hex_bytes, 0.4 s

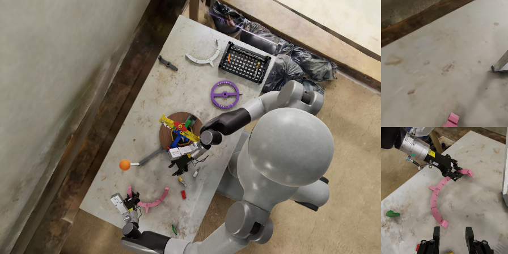R -80 1224 -35, -67 53 -52, -43 30 85, 35. L -315 1400 -175, -23 80 55, 88 -7 46, 20. Camera 1434, 0 99 13, 100 0 0

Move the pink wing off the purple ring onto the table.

8008008008008008007D87D880183D800800800FFF
